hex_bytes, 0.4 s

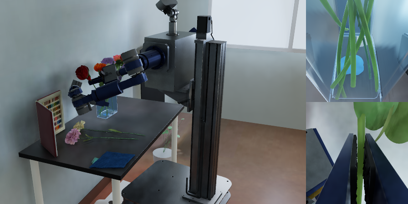R -383 599 1990, -95 31 -6, -19 -41 89, 4. L -325 747 2017, 40 45 80, 89 -1 -45, 74. Base. Camera 844, 0 34 94, 100 0 0

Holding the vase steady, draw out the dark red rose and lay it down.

9148247F57E2801810FD5800800800800800800363800800800
